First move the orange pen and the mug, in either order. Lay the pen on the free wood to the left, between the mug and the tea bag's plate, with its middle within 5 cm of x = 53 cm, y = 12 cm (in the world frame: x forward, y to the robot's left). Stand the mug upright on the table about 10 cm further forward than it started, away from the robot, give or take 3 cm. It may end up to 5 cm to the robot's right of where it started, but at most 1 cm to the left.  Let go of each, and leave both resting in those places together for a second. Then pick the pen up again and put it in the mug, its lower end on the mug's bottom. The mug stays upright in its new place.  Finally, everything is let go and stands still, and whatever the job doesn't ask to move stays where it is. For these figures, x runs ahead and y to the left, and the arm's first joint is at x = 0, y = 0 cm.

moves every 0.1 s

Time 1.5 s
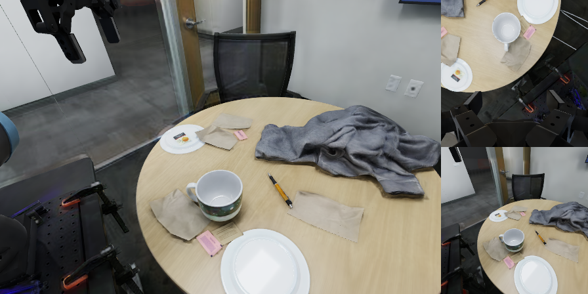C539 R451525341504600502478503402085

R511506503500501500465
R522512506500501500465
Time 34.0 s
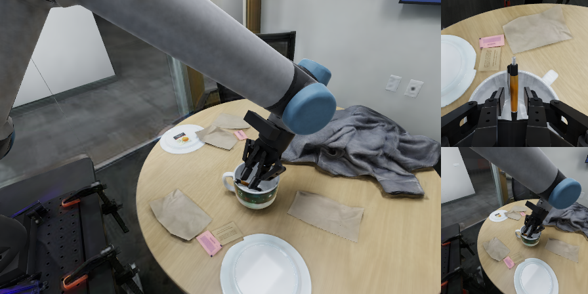C539 R510612348450583473452500588028

R506489503
R510481505
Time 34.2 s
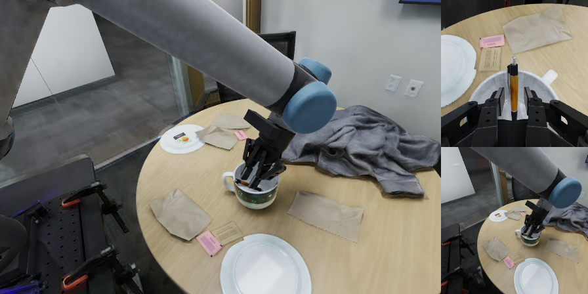C539 R511610349451583473452500588028

R515462508502500497500
R516450509504500493500
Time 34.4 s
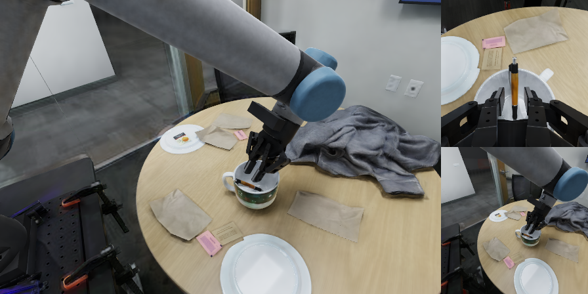C539 R513604350452584474452500588028

R513439508509500483500
R510439505513500475500
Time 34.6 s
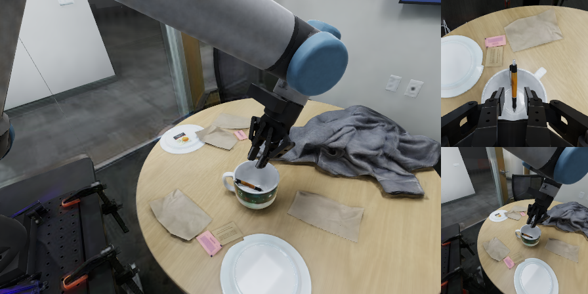C539 R515594351461590479452500588028

R505449502511500478500
R503460501507500486500
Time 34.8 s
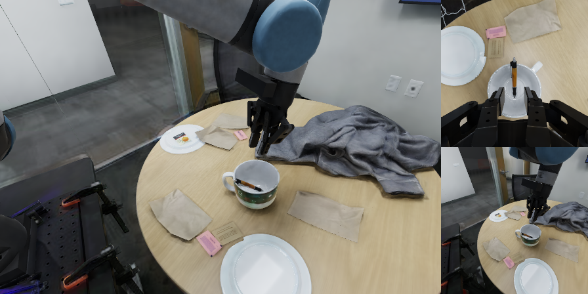C539 R516585352474595486452500588028

R502479500503500495500
R501489500502500497500
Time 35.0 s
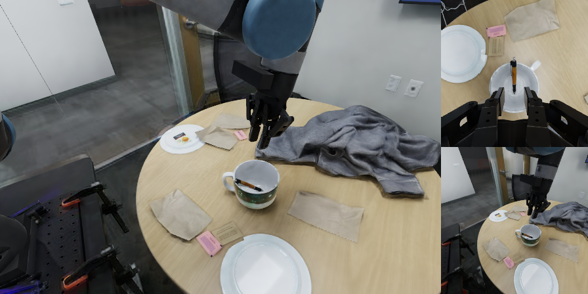C539 R516582352476596487452500588028

R501497499
R501497499
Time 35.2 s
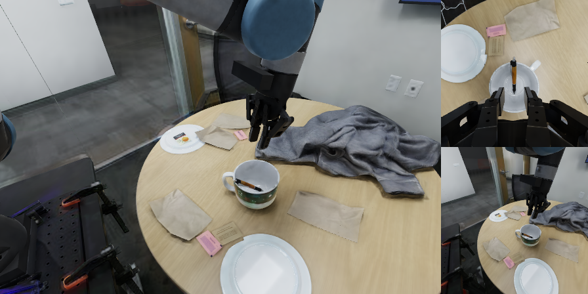C539 R516582352476596487452500588028

R501497499
R501497500
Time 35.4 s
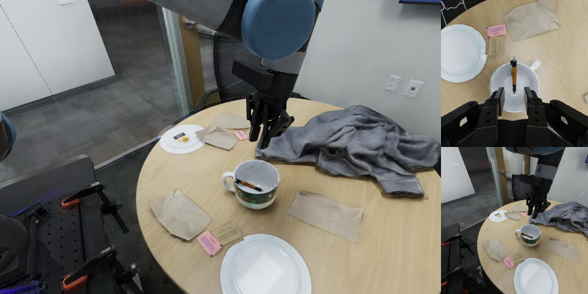C539 R516582352477596488452500588028

R501497500
R501498500
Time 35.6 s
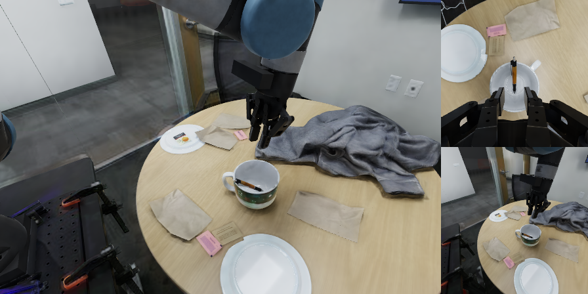C539 R516582352477596488452500588028

hold
hold
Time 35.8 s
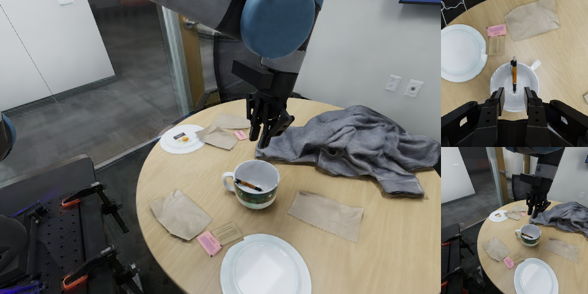C539 R516582352477597488452500588028

hold
hold
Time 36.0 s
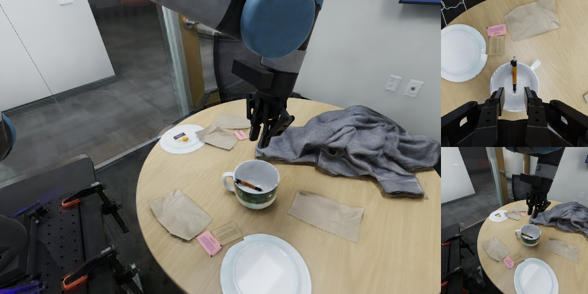C539 R516582352477597488452500588028

hold
hold
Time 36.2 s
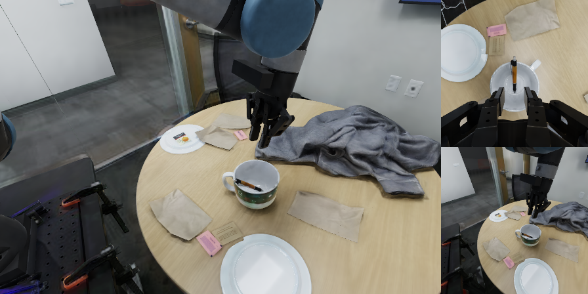C539 R516582352477597488452500588028

hold
hold
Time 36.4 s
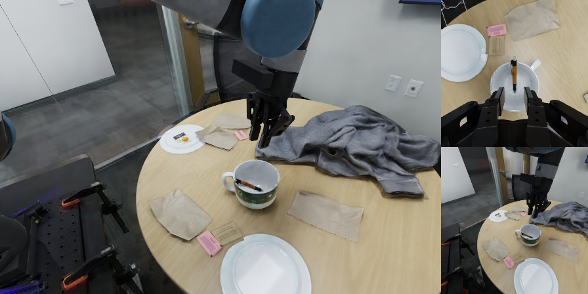C539 R516582352477597488452500588028

hold
hold
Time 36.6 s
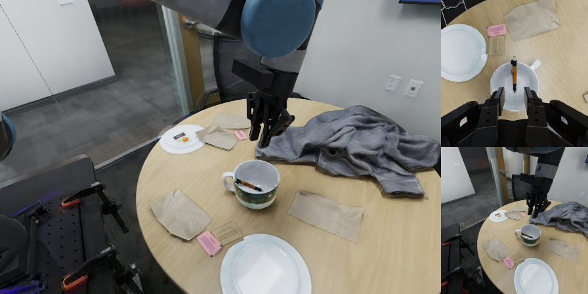C539 R516582352477597488452500588028

done
